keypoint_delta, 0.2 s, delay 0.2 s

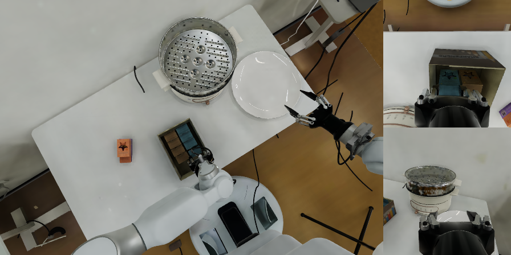R 347 791 201, -58 45 67, 71 -12 69, 71. L 12 974 21, -17 92 35, -88 2 -48, 46. Camera 1059, -1 99 13, 100 1 0

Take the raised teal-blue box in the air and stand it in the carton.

R500500500497501497503500503 L497514503504500503496500498
